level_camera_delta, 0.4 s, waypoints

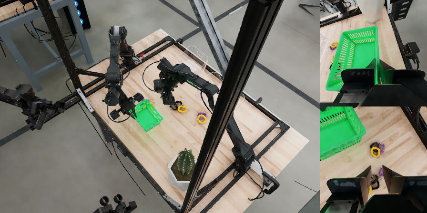R 3 1083 813, -40 91 10, -12 -16 98, 25. L -135 1092 678, 51 75 -42, -79 22 -57, 5. Camera 1223, 0 83 56, 100 0 0

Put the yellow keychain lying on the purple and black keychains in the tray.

R489518503504488501499 L492501493500496500495
